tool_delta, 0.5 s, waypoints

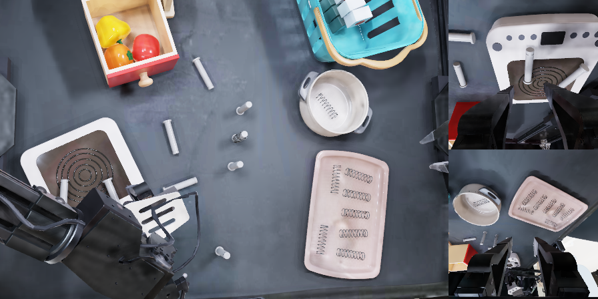R 440 540 60, -44 88 -15, 32 0 -95, 32. L -16 631 -7, -13 94 32, -90 2 -43, 34. Camera 715, 22 97 10, 98 -22 0

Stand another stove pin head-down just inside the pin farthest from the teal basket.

R500500500500500500499 L520505534500498505501
